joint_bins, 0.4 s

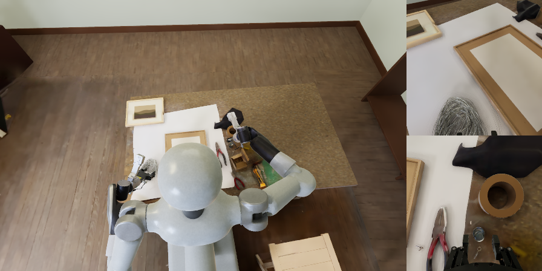R joints 51 56 -62 -96 107 53 -43, 495 -248 94, 41 9 -91, 22 -98 0, 37. L joints 32 23 -18 -130 0 50 -42, 325 256 97, 62 -32 -72, -46 -89 1, 46. Camera -167 -34 1355, 49 -3 -87, -8 -100 -1

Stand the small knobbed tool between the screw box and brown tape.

136 131 118 126 130 124 129 144 128 128 128 128 128 128 128 172
